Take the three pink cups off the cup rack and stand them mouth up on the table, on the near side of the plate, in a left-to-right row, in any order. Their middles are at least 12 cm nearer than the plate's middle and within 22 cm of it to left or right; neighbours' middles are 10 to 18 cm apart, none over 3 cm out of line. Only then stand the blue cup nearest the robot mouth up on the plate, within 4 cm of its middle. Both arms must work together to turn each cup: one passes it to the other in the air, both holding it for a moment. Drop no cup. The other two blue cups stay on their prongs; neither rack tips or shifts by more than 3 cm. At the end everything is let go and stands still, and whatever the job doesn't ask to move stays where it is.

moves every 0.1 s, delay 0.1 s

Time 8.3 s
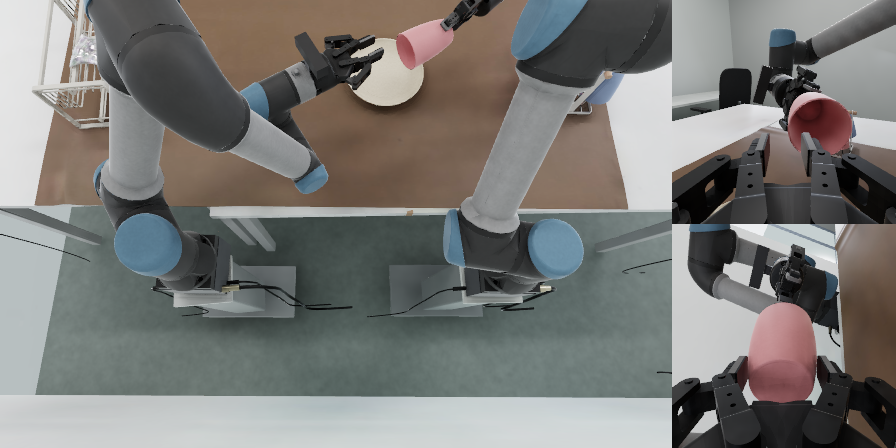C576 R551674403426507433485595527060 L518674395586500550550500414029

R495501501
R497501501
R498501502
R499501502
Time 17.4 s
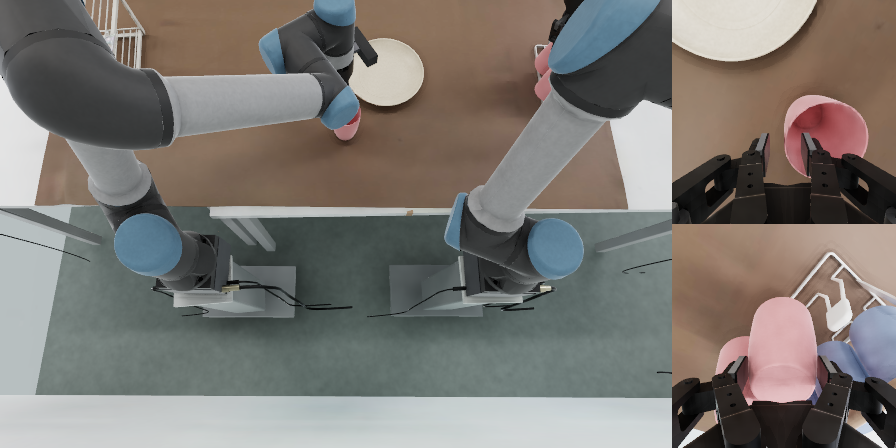C576 R644705425521596480579495561060 L498716388502600497550497414029

R494415502499500502490 L512449504513500479500
R489421500498500504490 L518451505518499469500
R467440495493499513490 L523453506524499459500
R447457489489498521490 L526454507527499453500
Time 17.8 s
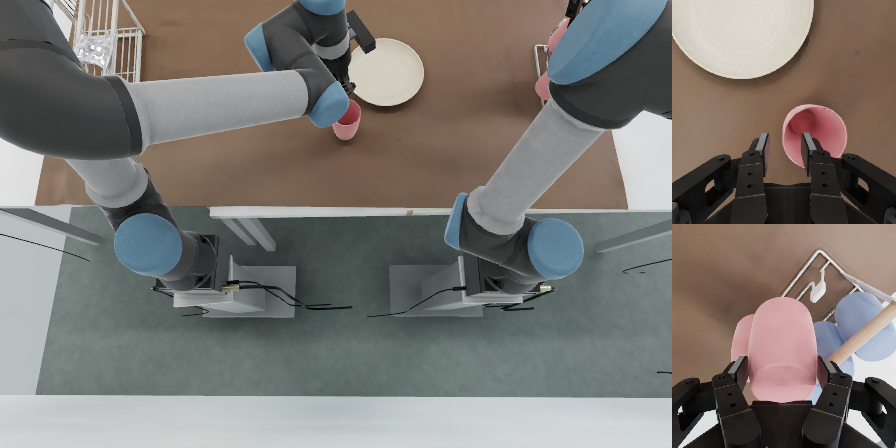C576 R643687426519596479579497561060 L500705390516598506550497413029

R423472483483498531490 L527453507530499449500
R405481478479497539490 L527452506531499447500
R393487475476497544490 L527451505532499446500
R387490473474497547490 L526451505532499446500
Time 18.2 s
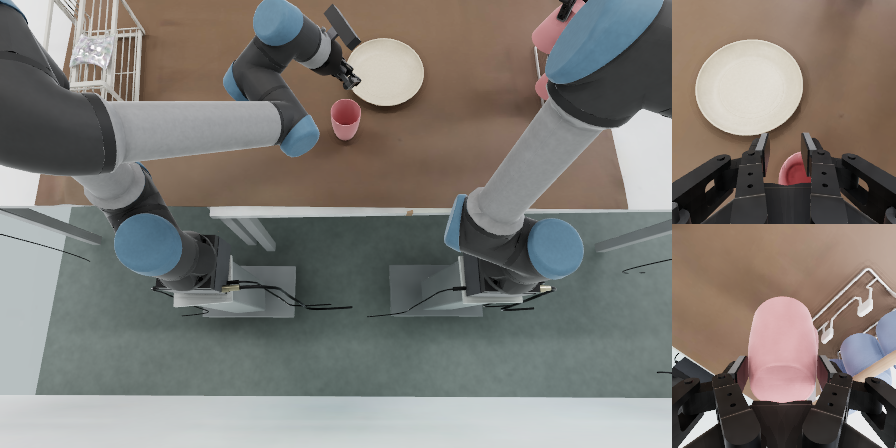C576 R628680422498594467576523561060 L508695392552581528550498413029

R384490473473497548490 L526451504533499445500
R383490473472498549490 L525450504533499444500
R382490473472498549490 L522453503531499447500
R382490473472498549490 L519456502530500450500
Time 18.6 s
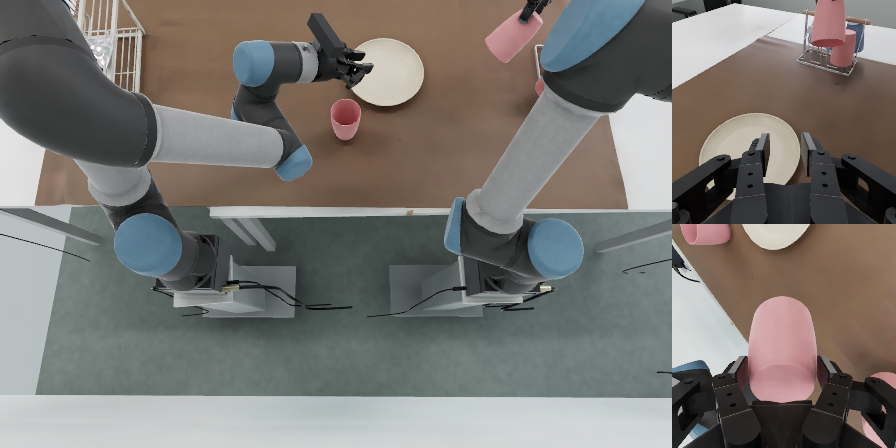C576 R601678415465577447557563553060 L514685394577547544550499413029

R383490474472498549490 L514465500524500459500
R385490474472498548490 L509473499519500468500
R394491477475498544490 L504483498512500479500
R404491479477498541490 L502491499507500488500
